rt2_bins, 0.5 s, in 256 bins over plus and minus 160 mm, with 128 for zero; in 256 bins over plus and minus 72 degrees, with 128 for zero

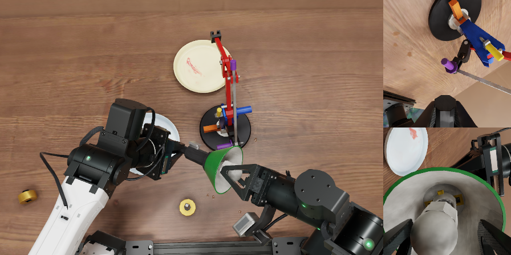R 158 -35 277, 49 77 -42, -5 50 86, 55. L 227 73 217, 25 -62 -74, 84 -25 49, 15. Camera 36 40 917, 32 1 -95, -2 -100 -1

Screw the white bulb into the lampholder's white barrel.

0 128 128 128 128 128 128 137 128 128 128 128 128 128 255
